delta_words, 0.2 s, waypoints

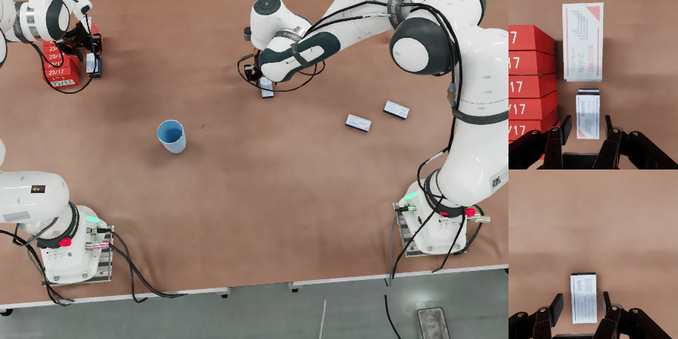R 28 1154 726, 1 100 1, 99 -1 11, 58. L -559 1116 804, 0 100 1, 99 0 12, 50. Camera 1184, -1 94 34, 100 1 0

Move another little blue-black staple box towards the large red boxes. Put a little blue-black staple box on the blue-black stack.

R right 43 up 51 away 4 cw 1 close 1 L right 26 up 43 near 7 tipnear 1 open 7
